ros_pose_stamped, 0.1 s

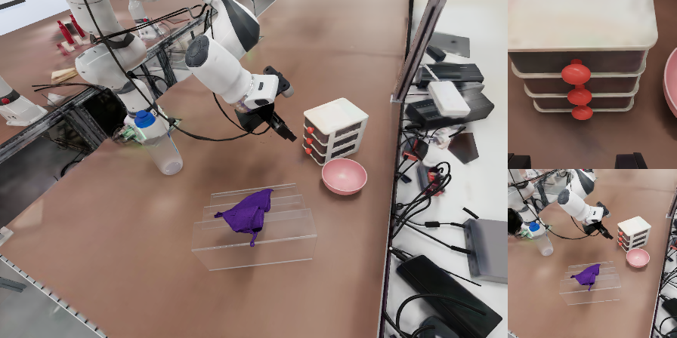R 654 -21 163, 39 42 -82, 72 -69 -1, 49. Camera 832 -552 638, -34 56 -75, 91 39 -12
pose: {position: {x: 0.6543, y: -0.0210, z: 0.1630}, orientation: {x: -0.878, y: -0.374, z: -0.272, w: 0.121}}
gripper: {position: 0.0493}

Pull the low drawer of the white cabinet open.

pose: {position: {x: 0.6645, y: -0.0092, z: 0.1266}, orientation: {x: -0.879, y: -0.374, z: -0.271, w: 0.119}}
gripper: {position: 0.0494}
